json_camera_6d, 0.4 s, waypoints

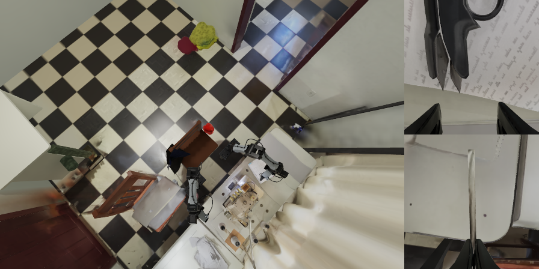R -2 634 1547, 38 47 80, -57 80 -20, 5. L 589 303 1692, 5 16 98, -78 -61 14, 46. Camera 1779, 0 -23 -97
{"right": {"position": [-0.002, 0.634, 1.547], "rotation": [0.732, 0.377, -0.567, -0.568, 0.798, -0.203], "gripper": 0.005}, "left": {"position": [0.589, 0.303, 1.692], "rotation": [-0.626, 0.774, -0.094, -0.778, -0.611, 0.145], "gripper": 0.046}}

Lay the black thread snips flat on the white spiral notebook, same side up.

{"right": {"position": [0.035, 0.581, 1.562], "rotation": [0.779, 0.296, -0.553, -0.464, 0.865, -0.191], "gripper": 0.000}, "left": {"position": [0.612, 0.269, 1.649], "rotation": [-0.442, 0.887, -0.132, -0.884, -0.407, 0.231], "gripper": 0.047}}
